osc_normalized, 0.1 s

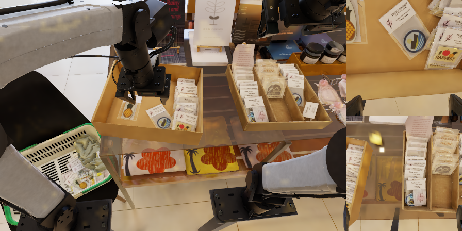R 276 -275 321, 48 -1 -87, 2 -100 2, 98. L 244 20 153, 8 -13 -99, -18 -98 12, 77. Camera -94 8 572, 56 -9 -82, -10 -99 4

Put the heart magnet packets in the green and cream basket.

[0.000, 0.000, 0.000, 0.000, 0.000, 0.000, -1.00, -0.011, -0.068, -0.049, -0.005, 0.025, -0.012, -0.54]
